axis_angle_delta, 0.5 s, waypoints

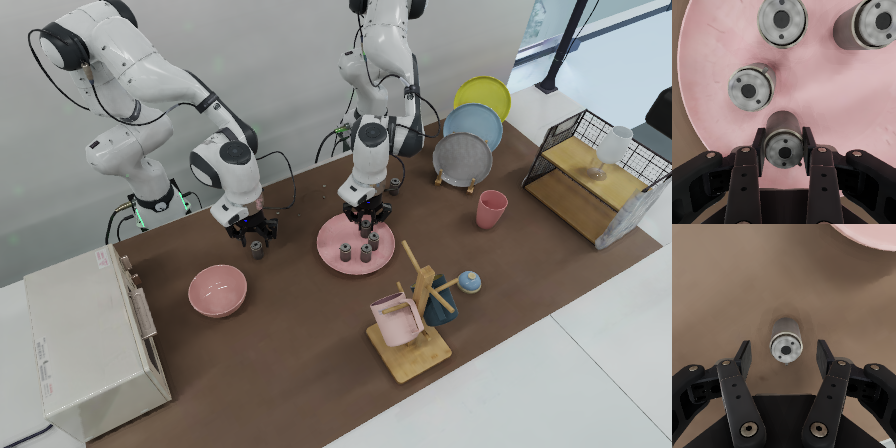R 387 -215 62, 0 1 -100, -52 -85 -1, 62. L 476 92 48, 0 0 -100, -52 -85 0, 32. Camera 1169 -395 1100, -55 31 -78, 49 87 0

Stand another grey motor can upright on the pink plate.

right position: -0.1 -0.1 -2.1; rotation: -0.64 0.47 -0.61 0.3; gripper: 6.2
left gripper: 0.0
